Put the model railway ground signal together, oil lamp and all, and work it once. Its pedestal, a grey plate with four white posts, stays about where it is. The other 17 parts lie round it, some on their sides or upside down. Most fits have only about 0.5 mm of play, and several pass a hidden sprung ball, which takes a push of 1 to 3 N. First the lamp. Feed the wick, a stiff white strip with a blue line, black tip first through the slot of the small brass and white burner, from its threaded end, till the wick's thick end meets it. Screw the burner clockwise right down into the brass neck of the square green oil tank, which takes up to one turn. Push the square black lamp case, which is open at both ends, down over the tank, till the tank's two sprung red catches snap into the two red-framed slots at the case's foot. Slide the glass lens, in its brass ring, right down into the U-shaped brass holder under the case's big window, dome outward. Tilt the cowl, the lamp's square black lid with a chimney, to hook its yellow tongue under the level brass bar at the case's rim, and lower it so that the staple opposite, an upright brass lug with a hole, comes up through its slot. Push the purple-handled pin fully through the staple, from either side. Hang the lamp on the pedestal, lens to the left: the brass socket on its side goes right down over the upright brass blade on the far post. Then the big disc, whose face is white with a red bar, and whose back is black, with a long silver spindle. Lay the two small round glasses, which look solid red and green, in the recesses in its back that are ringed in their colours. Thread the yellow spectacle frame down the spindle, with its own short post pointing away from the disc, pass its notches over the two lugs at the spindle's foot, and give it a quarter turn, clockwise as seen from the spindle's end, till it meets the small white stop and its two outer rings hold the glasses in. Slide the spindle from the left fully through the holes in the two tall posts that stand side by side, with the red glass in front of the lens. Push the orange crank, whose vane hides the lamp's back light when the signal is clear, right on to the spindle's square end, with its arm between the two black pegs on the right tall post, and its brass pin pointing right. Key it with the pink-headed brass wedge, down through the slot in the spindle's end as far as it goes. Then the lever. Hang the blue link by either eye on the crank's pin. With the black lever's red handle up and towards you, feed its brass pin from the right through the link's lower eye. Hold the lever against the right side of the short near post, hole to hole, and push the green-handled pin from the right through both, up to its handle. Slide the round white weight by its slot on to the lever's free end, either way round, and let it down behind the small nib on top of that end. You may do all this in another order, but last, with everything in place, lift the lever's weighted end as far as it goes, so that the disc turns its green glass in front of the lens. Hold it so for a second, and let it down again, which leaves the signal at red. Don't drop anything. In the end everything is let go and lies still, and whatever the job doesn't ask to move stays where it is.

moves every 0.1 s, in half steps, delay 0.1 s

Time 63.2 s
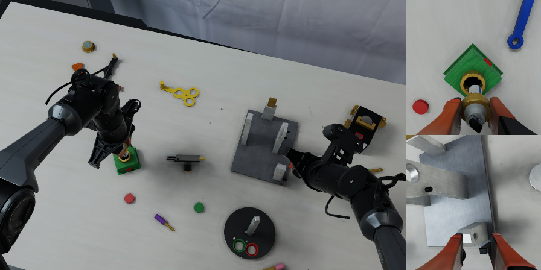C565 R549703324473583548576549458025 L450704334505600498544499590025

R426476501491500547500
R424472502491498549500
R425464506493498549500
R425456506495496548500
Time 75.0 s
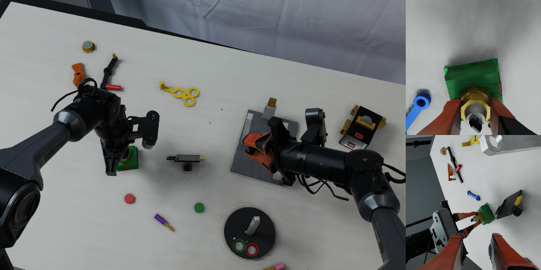C565 R521682329425549545530585457025 L458713343497600499496498400025

hold
L501500496
L501500496500544500490
L503502495500590502490
L503502495501626504490
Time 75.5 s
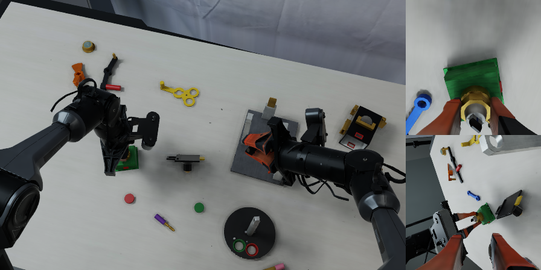C565 R521682329425549545530585457025 L459712342497600499470499405025

L501502498501640504490
L501502498500596502490
L501502498500552502490
L500502500500516500490
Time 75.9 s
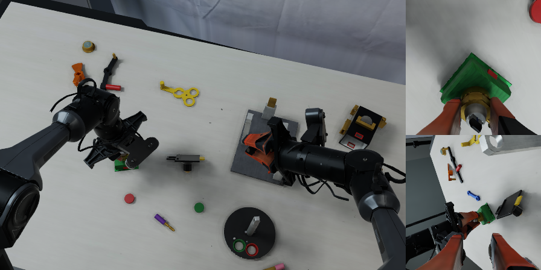C565 R521682329425549545530585457025 L461712339497600501428499430025

L500502498498506500490
L500500500500500500490
hold
hold
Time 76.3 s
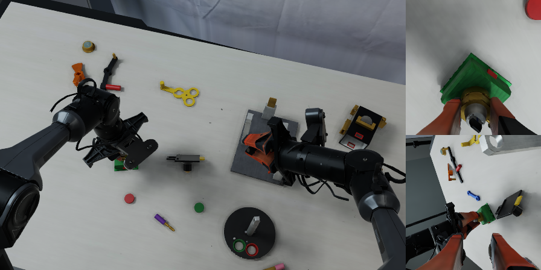C565 R521682329425549545530585457025 L461712339497600501428499431025

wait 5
R508480500505502497540 L500500500500500500540
R516458498511502493540 L498498500500500500540
R533480502505500480538 L498498500500500500539
R553514508500498465519 L500494502502500500519
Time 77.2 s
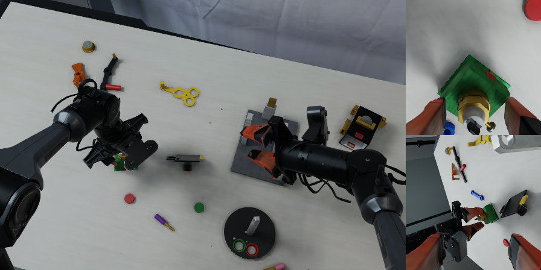C565 R522678328427551546535585461074 L460713338497600501428498431068

R574542515493498454507 L500482502502500500505
R583552521492500449500 L500470502
R591556525492502449500 L500454502
R595556526490504451500 L501438504
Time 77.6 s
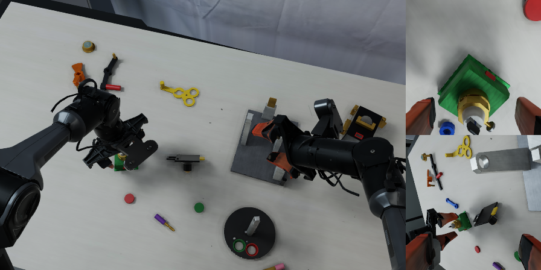C565 R532683329439567542554574460077 L461712338497600501428498431071

R574542523493506465500 L500446502
R576536525496506466500 L496448499505504503500
R583534529497506464500 L491448496510508508500
R576530527498506467500 L489452497511508510500
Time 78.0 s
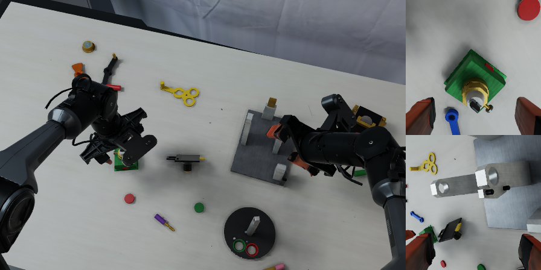C565 R542689332454579540568560458077 L461705338497600502427499432071

R583528529498508466500 L487464497515512513500
R590524532499510463500 L484476494516514517500
R583520529500510467500 L485482496516512515500
R588518530502510465500 L487486499520516514500
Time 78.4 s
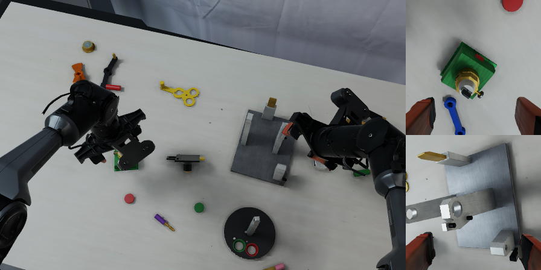C565 R555694335472587540577545455077 L458702336488599510422497438071

R592514533501510463500 L488488501524518513500
R586510533502510467500 L492490502521518511500
R590506534504510464500 L494490501521518511500
R597504534505510462500 L496492501521520509500
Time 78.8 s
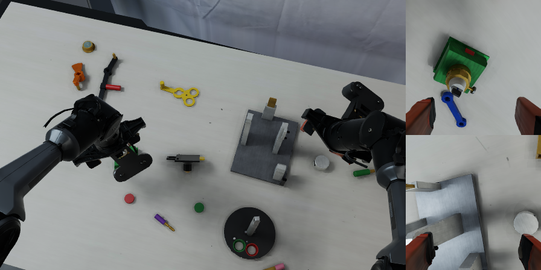C565 R567695339489591541583531453077 L457703334484596521416497446071

R589502534506510466500 L499490502520520507500
R593498535508510465500 L500490502520522507500
R597494536508510463500 L504490499522524507500
R589492534508510465500 L506490499520522505500
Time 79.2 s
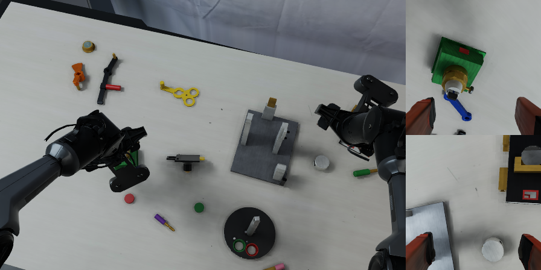C565 R578695343505590542585518451077 L456704332483594530410497456071

R591496538508510465500 L508492500520524505500
R594500541508510463500 L510492500520526505500
R585502537507508468500 L510492500517522504500
R564526534504506481500 L510494500515522503500
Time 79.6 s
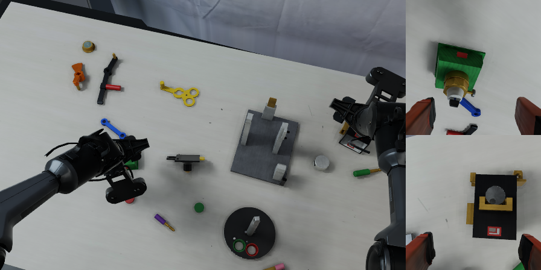C565 R591696348523587544586503448077 L457706330484590539405497468071

R544546530502504489500 L512494499515520501500
R532554529501502496500 L512494499513520501500
R527550526 L511494502513516501500
R527536524501502498500 L509492502510512500500
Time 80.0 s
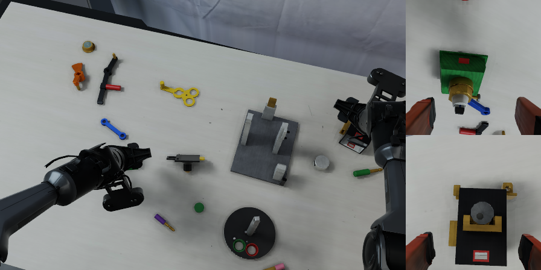C565 R594704351525587542585500448077 L458707329487588545403497477071

R523518519 L509498504510512500500
R520506514 L510504506508512500500
R517500510 L510508508508512498500
R514498509 L510508508506512499500
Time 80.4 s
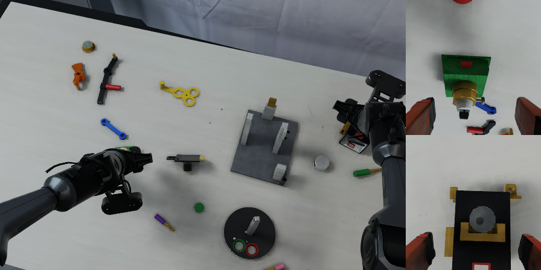C565 R595706352526587542585500447077 L459709328491587549401498484071

R514500509 L508512506506510499500
R516500508 L505514505504510501500
R514500507 L505516505504508501500
R509498504 L503510505502506501500
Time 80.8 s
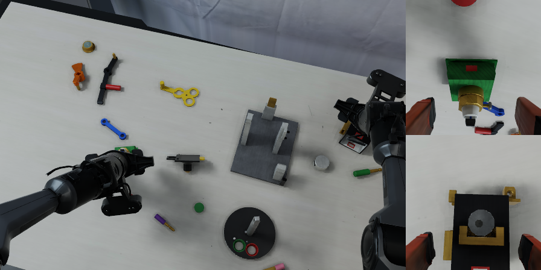C565 R597707353526587542585500447077 L459711328493586551401499488071

R505498503 L503504505
L503500503
L501498504
L503498503
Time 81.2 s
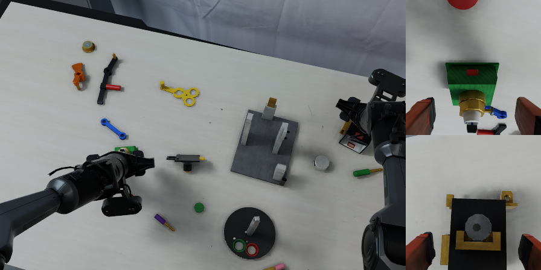C565 R597706354527586543585500447077 L460712329493586551401499489071

L503498503
L503498503
L503498503
L502498501
hold
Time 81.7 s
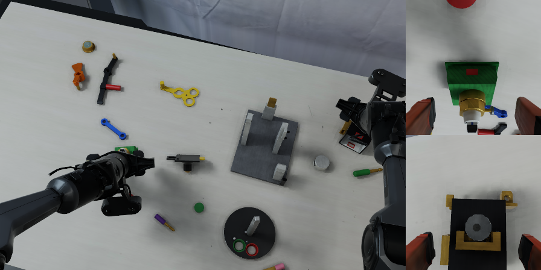C565 R597706354527586543585500447077 L460712329493586551401498490071

hold
L503514512
L503528522
L501526522501502498500
L499522521
L496520519
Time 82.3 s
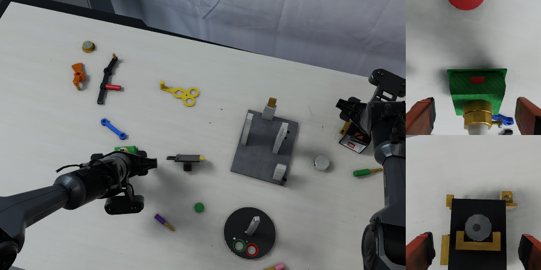C565 R597706354527586543585500447077 L461716331495586552400499492071

L496522517
L496518515
L497510511
L497508511
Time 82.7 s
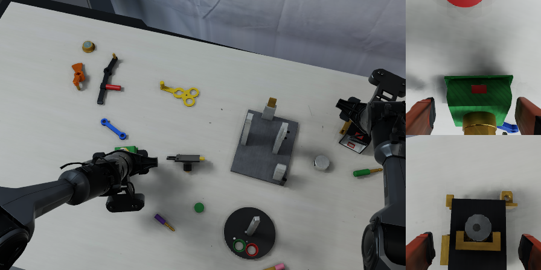C565 R597706354527586543585500447077 L461720333495586551400499492071

L495508514
L495510514
L495510514
L497508511
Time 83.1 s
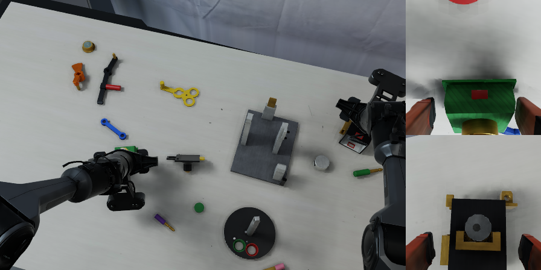C565 R597706354527586543585500447077 L460722334495586551400499492071

L496502509
L496500507
L495498505
L495498505
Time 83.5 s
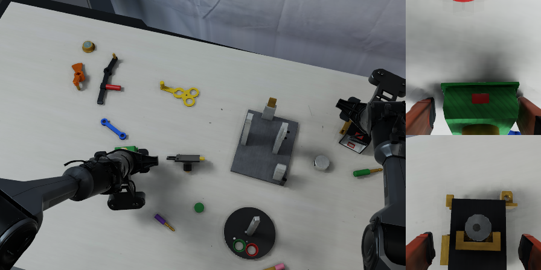C565 R597706354527586543585500447077 L461722334495586552400499492071

L495498505
L497498503
hold
hold
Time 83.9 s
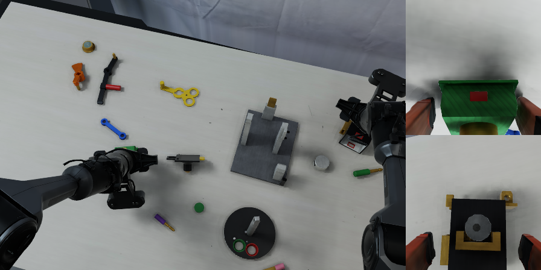C565 R597706354527586543585500447077 L460722335495585552400499491071

L498500500500498502460
L500500500500498502460
L500498500500500500460
L500500500500500500460
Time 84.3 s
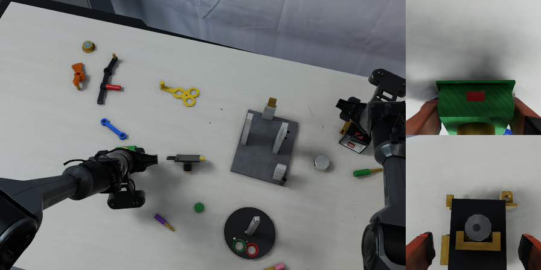C565 R597706354527586543585500447077 L460722335495585552400500491057

L500500500500500500460
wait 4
L500498500500492500490
L500496500500484500490
L498496500500472500490
L498496499500462500490
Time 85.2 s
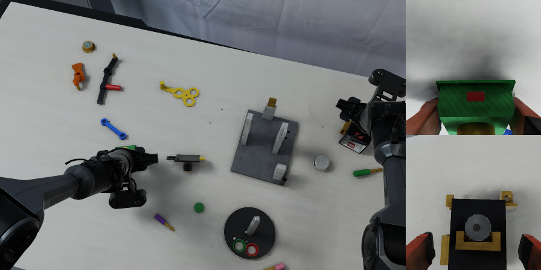C565 R597706354527586543585500447077 L461722336490585551402499483057

L498496499500456498490
L496496499500454498490
L496496499500454500490
L493496498500454500490
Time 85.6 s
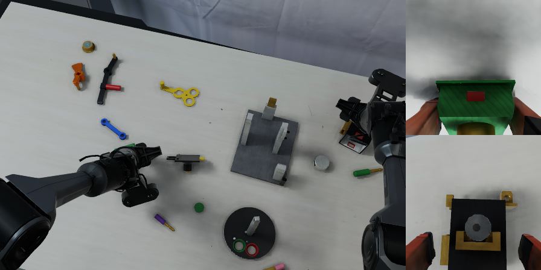C565 R597706354527586543585500447077 L461722338479585548408500460057

L493496496500452500490
L493496496500452500490
L495496495500458500490
L497496495498462500490
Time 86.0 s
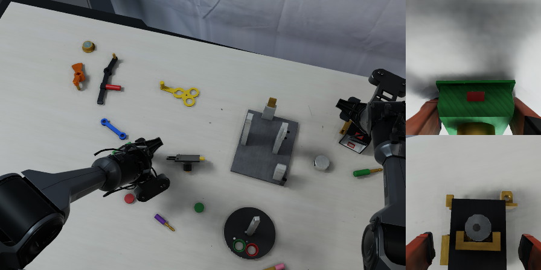C565 R597706354527586543585500447077 L461722339468585541421500439057

L497496495498470500490
L497498495498474500490
L497496495500484500490
L497496495500490500490
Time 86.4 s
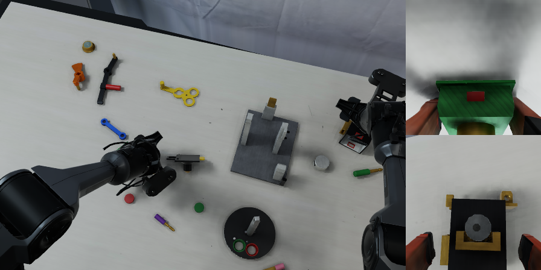C565 R597706354527586543585500447077 L461722340464585537428500430057

L497498495
L497498495
L497496497
L497496497
L497496497
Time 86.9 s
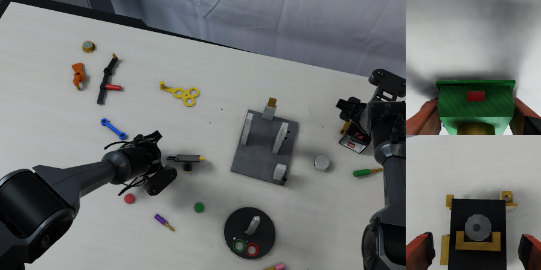C565 R597706354527586543585500447077 L461722340463585536429499429057

hold
hold
hold
hold
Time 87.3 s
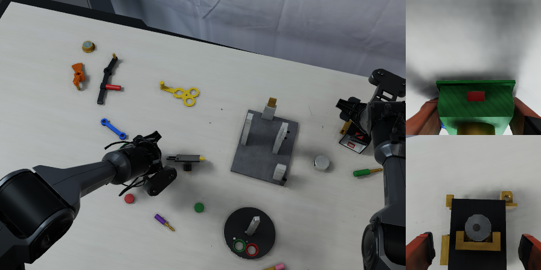C565 R597706354527586543585500447077 L460722339462585536430499429057

R506516507
R512530514
R512530514
R512530514
R508522515
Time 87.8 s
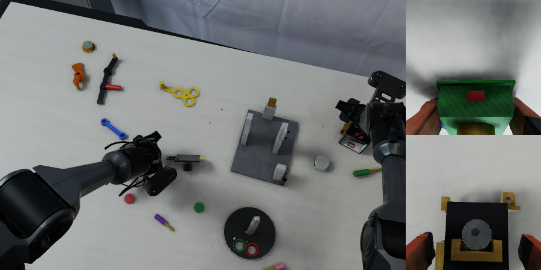C565 R599712355527587542584500446077 L460722339462585536430499429057

R508518515
R505516513
R504508509
R504508509
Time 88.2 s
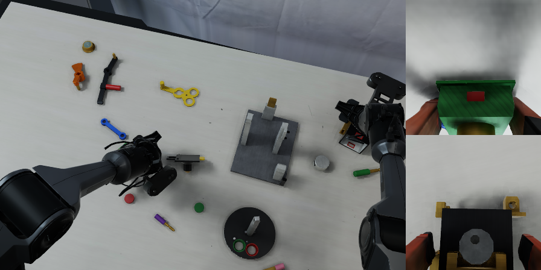C565 R600715357527587542584500446077 L460722339462585536430499429057

R504508509
R504510509
R504510507
R502508508
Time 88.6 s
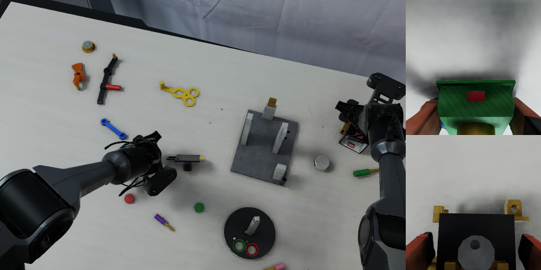C565 R601716358527587542584500446077 L460722339462585536430499429057

R501504506
R501500506
R501498504
R501496504
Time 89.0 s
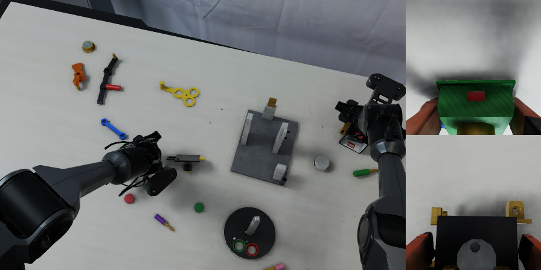C565 R601717358527587542584500446077 L460722339462585536430499429057

hold
hold
hold
R498500500500500498460
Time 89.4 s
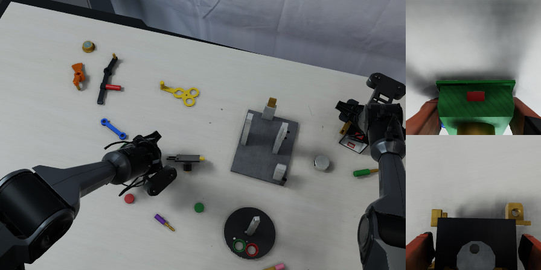C565 R601717358527586542585500447077 L460722339462585536430499429057

R498500500500500498460
R498500500500500500460
R498500500500500498460
R498500500500500498460
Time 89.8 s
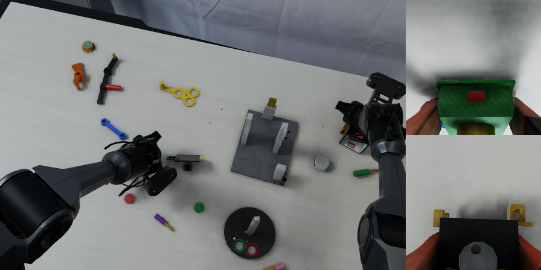C565 R601717358527586542585500447058 L460722339462585536430499429057

R498500500500500500460
hold
hold
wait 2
R500490498 L500500500500500500519
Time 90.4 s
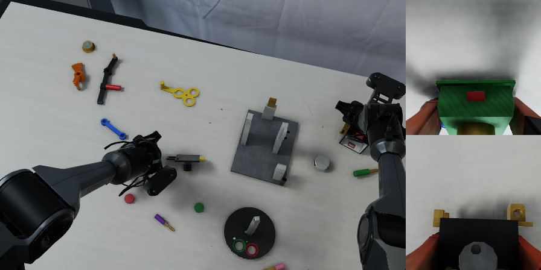C565 R601717358527586542585499447058 L460722339462585536430499429058

R499480496 L500500502500500500519
R499462496 L500500502500500500516
R501446496
R500420498 L502494493
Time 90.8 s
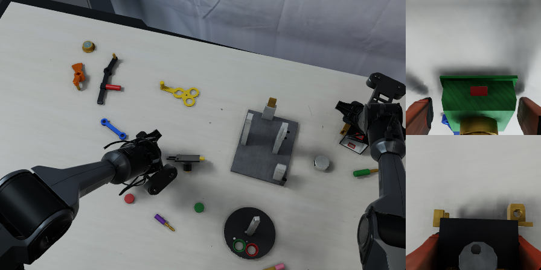C565 R601716357527588539585498447058 L461721340463585537430500429075

R499394502 L506484490
R493374504512496499490 L512470483
R486366503516492496490 L518460479
R476386510518480489490 L523450474500496498500
